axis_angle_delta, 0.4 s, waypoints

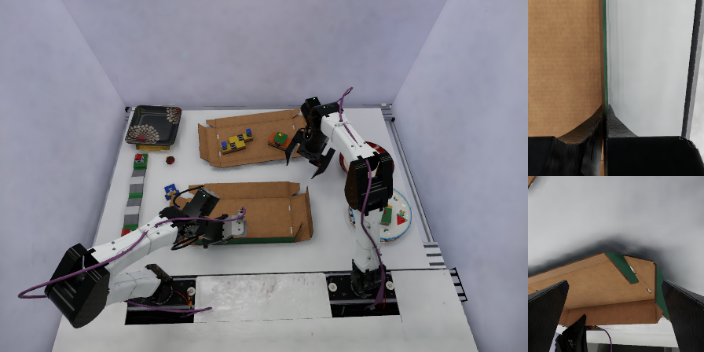R 379 -146 105, 3 14 -99, -50 -85 -13, 92. L 148 114 45, 1 -60 -80, -100 0 -1, 2. Camera -158 4 953, 51 -2 -86, -3 -100 1

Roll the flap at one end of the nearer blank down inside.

right position: -0.2 -2.3 -1.4; rotation: -0.98 0.19 0.08 7.9
left position: 0.0 -0.2 0.0; rotation: -0.93 0.35 0.07 0.9; gripper: 0.0
